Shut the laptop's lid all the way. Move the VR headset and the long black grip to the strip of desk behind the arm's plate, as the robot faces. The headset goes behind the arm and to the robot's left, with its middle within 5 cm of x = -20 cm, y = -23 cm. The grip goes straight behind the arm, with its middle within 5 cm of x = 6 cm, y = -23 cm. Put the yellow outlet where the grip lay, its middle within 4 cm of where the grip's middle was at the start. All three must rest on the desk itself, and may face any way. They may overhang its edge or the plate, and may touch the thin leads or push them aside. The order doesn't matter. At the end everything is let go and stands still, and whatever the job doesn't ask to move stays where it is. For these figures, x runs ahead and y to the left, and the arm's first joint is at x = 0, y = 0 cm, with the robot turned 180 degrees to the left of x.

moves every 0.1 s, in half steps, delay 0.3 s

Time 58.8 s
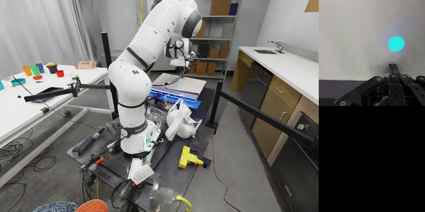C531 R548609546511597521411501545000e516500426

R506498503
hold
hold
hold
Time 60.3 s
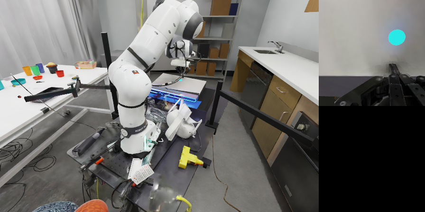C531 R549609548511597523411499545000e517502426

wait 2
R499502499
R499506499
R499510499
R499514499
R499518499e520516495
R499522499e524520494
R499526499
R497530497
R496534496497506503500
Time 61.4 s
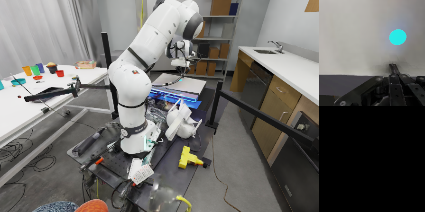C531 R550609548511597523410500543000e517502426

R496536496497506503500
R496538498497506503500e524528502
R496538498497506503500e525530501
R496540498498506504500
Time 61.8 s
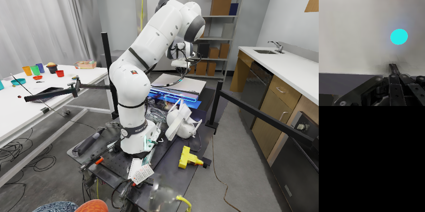C531 R550610548511596524409500542000e520504425

R496540498498506504500
R496540498498506504500
R496538501497506503500
R496538501497506503500
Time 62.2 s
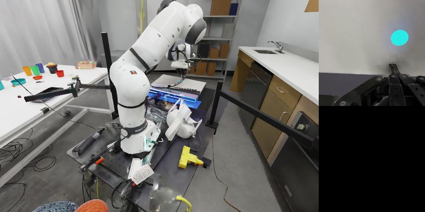C531 R550612548512596524409501542000e521505424

R497538503498506504500e520532506
R497534503498506504500e520530506
R497530503498508504500
R500500500500500500500
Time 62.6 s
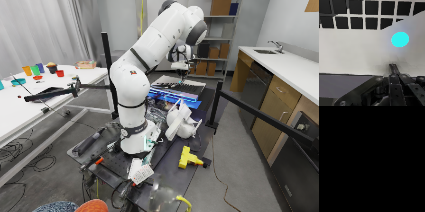C531 R550614548512596524409501542000e522506424

hold
hold
R499504499
R497506497
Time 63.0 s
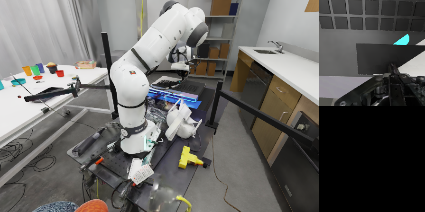C531 R550614548512596524409501541000e523507424

R497508497
R497506497
hold
hold
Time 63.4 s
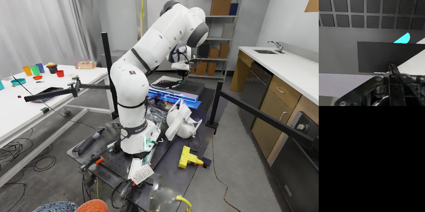C531 R550614548512596524409501541000e524507424

R498478489501502501536
R497456476501502501536
R489430450499504501540
R483410423496506501540
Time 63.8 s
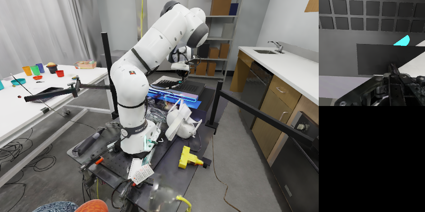C531 R550615548512596524409501541001e524507423

R470412389487512504540
R460420360479518506540
R451438341471522507540
R447452331468526510540
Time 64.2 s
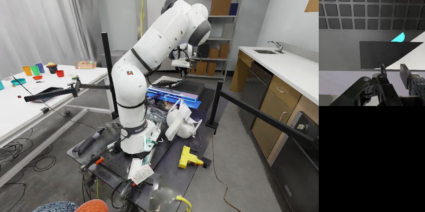C531 R549607545510596525410498543032e524503418

R446460327470530512535e388392435
R448464327470532512526e376398440
R451466327470532512518
R455466329470532512509
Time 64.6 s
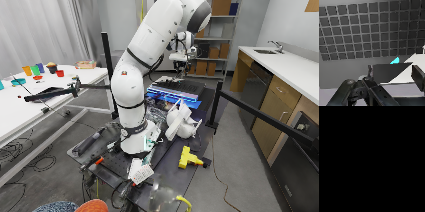C531 R542597526504599513414497552066e517491407

R461470329473534512500
R467474329476536512500e271426503
R474482331476540509500e218448546
R484484332477542505500
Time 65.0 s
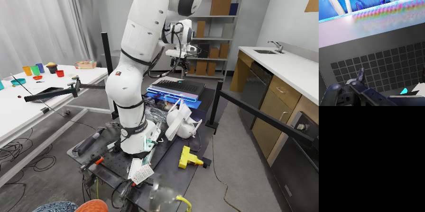C531 R533591502492600499426495567088e501479399

R498482336479546498500
R506488339480546494500
R507488349485548495500
R502486359490550498500
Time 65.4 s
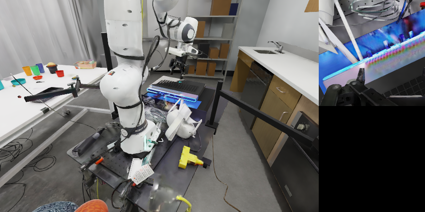C531 R526590484477597492439492579088e480472399

R499488367496550501500
R495488371498550504500
R498490409501536501500
R501490448503522497500e445512497
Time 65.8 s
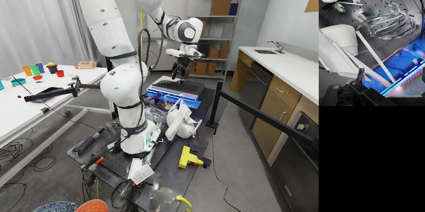C531 R525589462471595488460500592088e458473404

R502492482505510493500
R501492499505506493500
R503492503506504495500
R504492502506506495500
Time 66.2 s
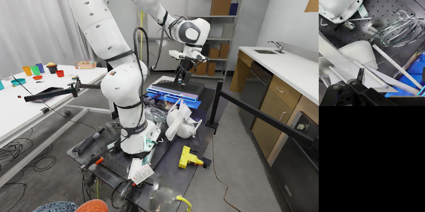C531 R524589448466594490476501597088e450474404

R506492500506506495500
R504496499503504494500
hold
hold
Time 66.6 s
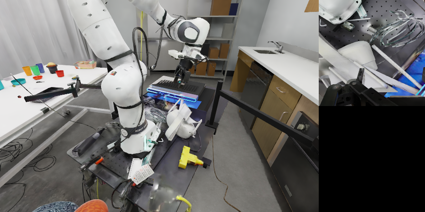C531 R524589448467594492477500597088e448475404

R503504500
R504504502
R506504503
R503502503
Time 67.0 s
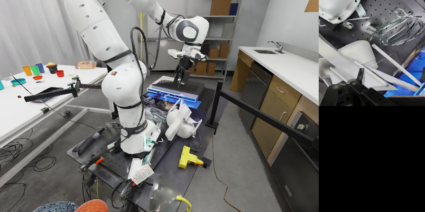C531 R524588448469595493479500598088e445475404

R503502503
hold
hold
hold
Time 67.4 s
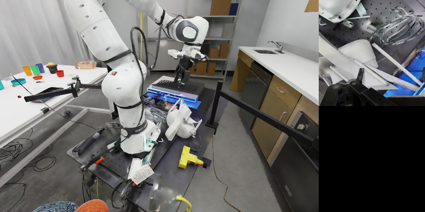C531 R524588448469595493478500598088e445475404

R501502501e511496498
R504500496500506503500e513496496
R510496490499516501500e514494492
R518492481496528501500e515492486
R522490471493542501500e519490479
R525490463490552501500e522488474
R526492454487560504500e527486467
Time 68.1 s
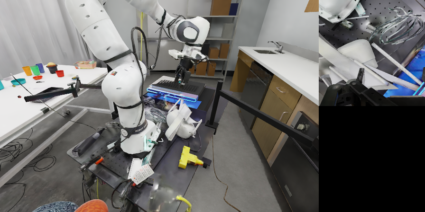C531 R525588447468595495482499598088e447475403

R527496447484568504500e530484464
R528500442481574506500e534484460
R526504434478580509500e538484459
R525508430478584512500e540486458
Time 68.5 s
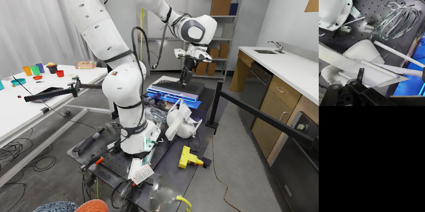C531 R529586443467594501505501600088e449474400

R523512427475588515500e541486456
R518518423472590517500e543488458
R514522421471592519500e543490458
R510528423468592521500e543492458
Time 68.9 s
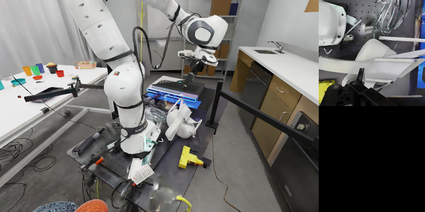C531 R534586432464593509548510587088e454471394

R504530422468592524500e541492459
R499534422466590526500e541494462
R496536422466588526500e540496463
R491536426465584527500e537498466
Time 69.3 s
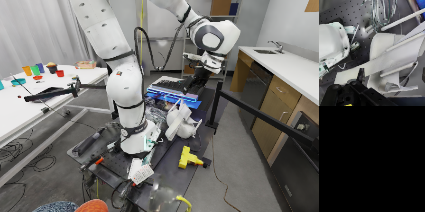C531 R536590420460590516580525555088e460470388

R487536430465578527500e534498469
R484534436466572526500e532500473
R482532440466566526500e529500476
R482530446471558524500e525500480
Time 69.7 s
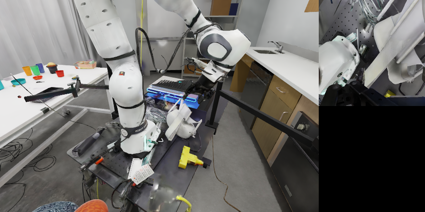C531 R536594410457588521590540518088e465469384

R482526454472550523500e522500482
R483522461477542519500e519500485
R486516470478534515500e513500488
R491510478483522511500e507500493
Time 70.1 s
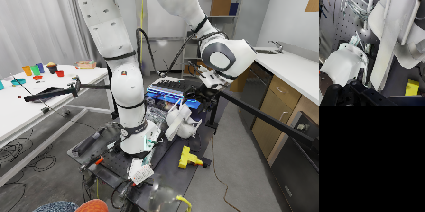C531 R534599401454585525585551484088e469469380

R493504487487512507500e503500494
R496502493490506504500
R497500494491504503500
R497500494491502503500
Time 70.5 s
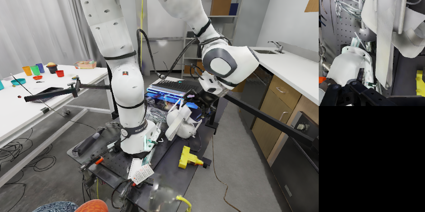C531 R532601397452584527577554467088e471469379

R496500493491502503500
R496500496494502503500
hold
hold
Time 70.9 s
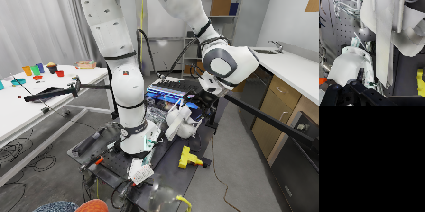C531 R532601397452584526576554464088e471470379

hold
hold
hold
hold
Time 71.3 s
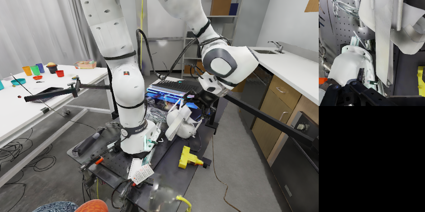C531 R532602397452584525575554463088e471470379

R487512498
R476528498501498499500
R461548496504498499500
R451564494506498497500
R444572492507498496500
R442576494509498495500
R444576495509498495500
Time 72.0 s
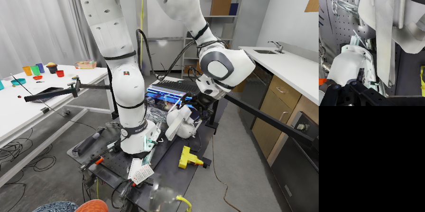C531 R528605396451584525575555462088e472470378

R443576498512498495500
R462554503510500496500
R480534505509500497500
R497514506507500496500
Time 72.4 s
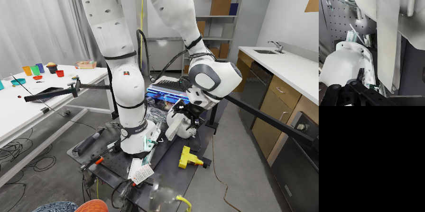C531 R519617394452584525576554463088e473470378

R505506506507500496500
R507504507507500496500
R504504507507500496500
R504504504506500497500
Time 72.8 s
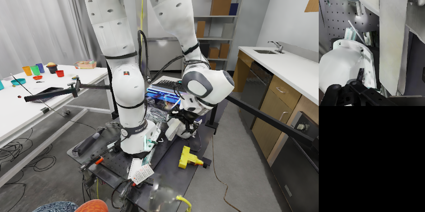C531 R515621394452584526576554463088e475470379

hold
hold
hold
hold
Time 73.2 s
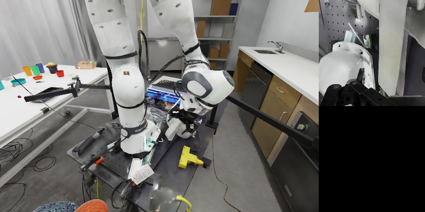C531 R516621395454584528576554465088e475470379

hold
hold
hold
hold
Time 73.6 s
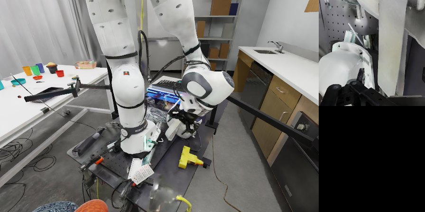C531 R516621395453584529576554465088e476470379

hold
R491512505
R484526509
R474544516
R467556520
R464564523
R464566523497494500500
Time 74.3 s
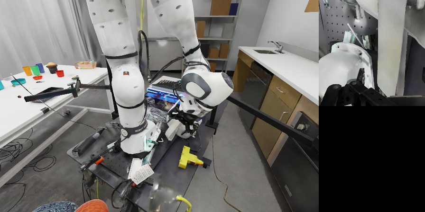C531 R515623395454584530576554465088e477470379

R498548507499482490500
R534528493504472480500
R564508481507466472500
R584494479511464468500
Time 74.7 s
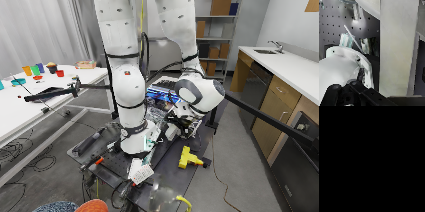C531 R511632398455585529578553466088e484471382

R584490482513462467500
R578486487515460467500
R568486494518460467500
R562486502521460467500
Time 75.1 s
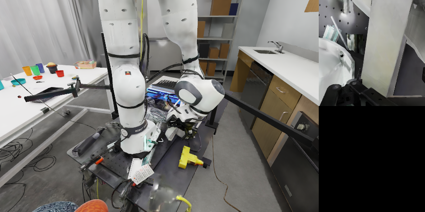C531 R518634395462589526588543480088e487472383

R559486511525462466500
R557486518527462467500
R557486523530462467500
R557488526531462469500
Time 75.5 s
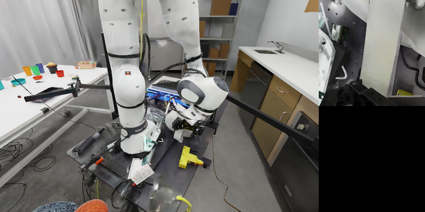C531 R528633394472592527596529502088e487472383

R553492530531464474500
R546496531529468478500
R538500533525472485500
R531502531523478490500
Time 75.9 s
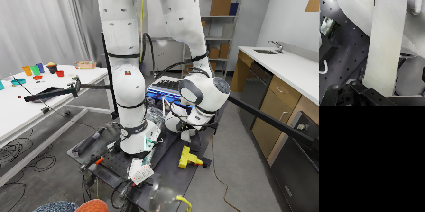C531 R535632396482591536597511522088e487472383

R527504529520482495500
R526502528519484496500
R524502526519486496500
R525502524519486496500
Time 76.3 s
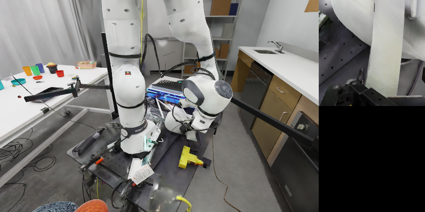C531 R539632399485589544594498535088e490472383

R522500521517488498500
R518500516514492501500
R512498513510496502500
R511498512507498502500
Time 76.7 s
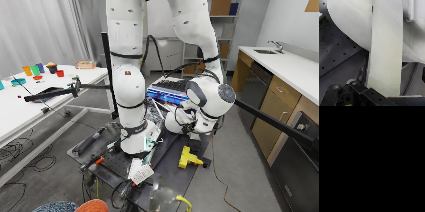C531 R542633402485586549590492542088e495474384

R508496512506498503500
R508496512506498503500
R508496512506498503500
R507496507
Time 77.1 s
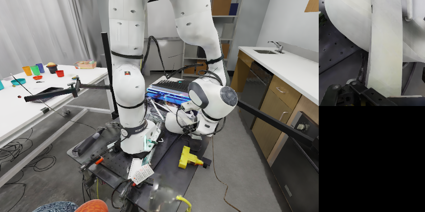C531 R542633403484585551590491544088e496474385

R506498503
hold
hold
hold
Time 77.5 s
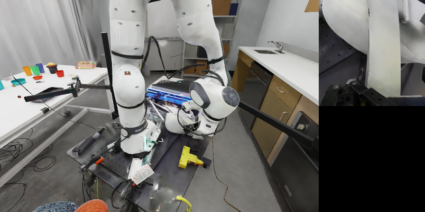C531 R543632404483583552589491544088e497475385

hold
hold
hold
hold
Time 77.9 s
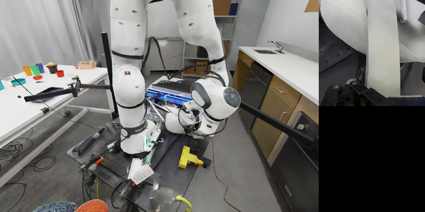C531 R544632404483583553589491544088e498475385

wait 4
R489500497
R482500495500502500500
R480500494
R478500494
R476498492
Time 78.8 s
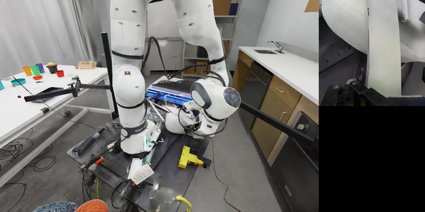C531 R543633404482583553589491544088e498475385

R475496493500502497500
R473496492
R478494494
R485492495499504496460
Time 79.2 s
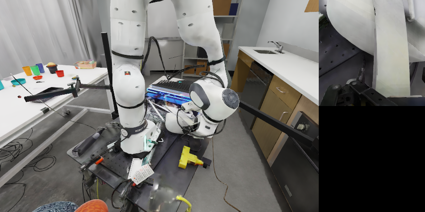C531 R541633403482583553589492544088e498475385

R492490497499504496460
R494492497499504496460
R497492497499504496460
R496492496499504496460
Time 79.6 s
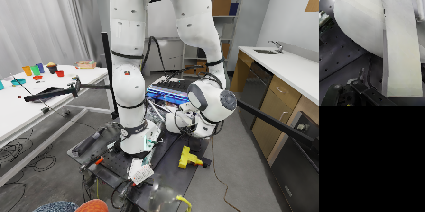C531 R538634402481583553590492544077e497475384

R497494497499502496460
R499494499499502496460
R500496500499502499460
R501498501499502499460
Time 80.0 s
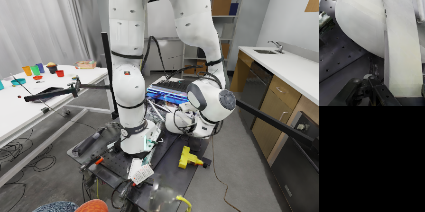C531 R538633402482583553590492543047e496474384

R503500503500500500460
R503500503
R504500504
R504500504
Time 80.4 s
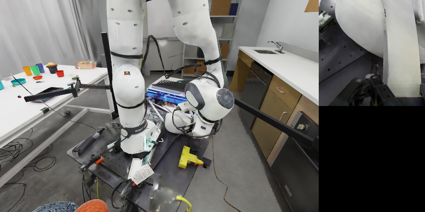C531 R538632401483583553590491543045e494474383

R504500504
R503502503
R504502502
R504502502
R504502502
R504502502
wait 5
R500494497
R499486496
R499462493501500501490
R500438489506500503490
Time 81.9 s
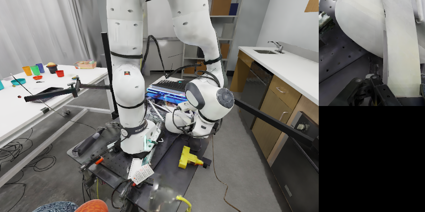C531 R538632402483583553590491543045e494474383

R502408479508502503490
R503386470511506503490
R505370444510518502490
R507362422508528500490
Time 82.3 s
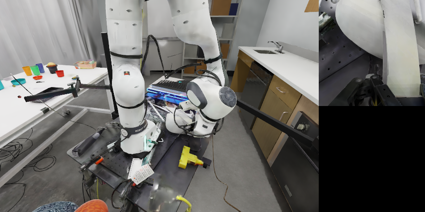C531 R539629401481583553590493543045e490473381

R506360404506536500490
R505360397506538500490
R497366397506540500490
R491372394504538502490
